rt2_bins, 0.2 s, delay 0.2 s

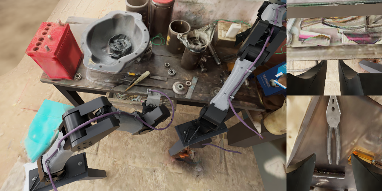R 326 -695 66, 6 -23 -97, -100 -3 -6, 61. L 175 -130 -68, 72 -34 -60, -44 -90 -2, 19. Camera -115 0 702, 44 -14 -89, -29 -96 0

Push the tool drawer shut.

0 128 128 128 128 128 128 76 132 126 128 129 128 129 201
